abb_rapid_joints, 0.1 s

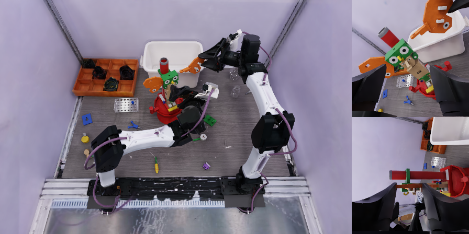R joints 3 104 100 -14 -53 61, 460 -116 358, 52 84 -17, 12 -27 -95, 51. L joints -69 105 79 43 -76 54, 315 -26 334, 99 14 7, 16 -80 -58, 85. Camera -171 7 968, 49 -1 -87, -1 -100 0
T_ROB_R: MoveAbsJ [3.3,104.1,100.1,-14.2,-53.0,60.9], vmax, fine, tool0;
T_ROB_R: g_MoveTo 50.9;
T_ROB_L: MoveAbsJ [-69.0,104.8,79.5,43.4,-76.4,53.9], vmax, fine, tool0;
T_ROB_L: g_MoveTo 85.5;

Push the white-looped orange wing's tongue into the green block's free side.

T_ROB_R: MoveAbsJ [3.8,103.2,99.2,-14.1,-52.0,60.5], vmax, fine, tool0;
T_ROB_R: g_MoveTo 35.9;
T_ROB_L: g_MoveTo 86.1;
